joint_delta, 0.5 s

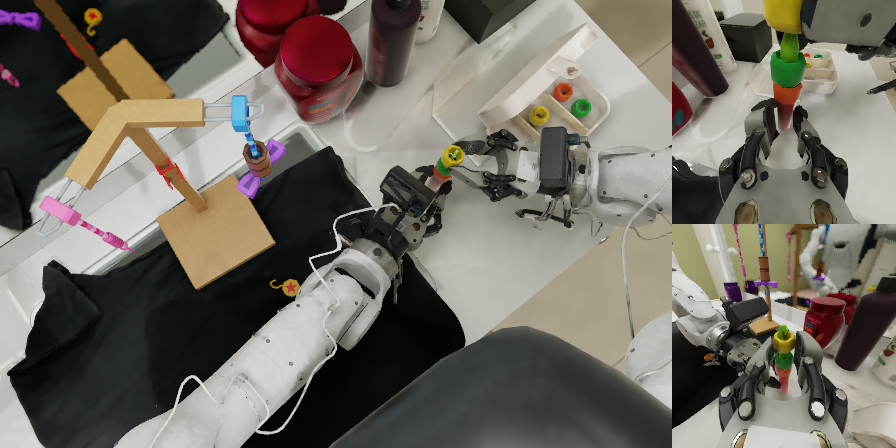R joints -59 -2 6 -100 -40 -9 -67, 329 -300 158, 70 70 14, 71 -71 1, 28. L joints 30 -95 19 -64 27 6 18, 332 -286 62, 25 -95 -19, -97 -26 2, 20. Camera 211 -7 980, 17 -13 -98, -61 -79 0

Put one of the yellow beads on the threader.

R498494498507498501498472 L500500500500500500500480
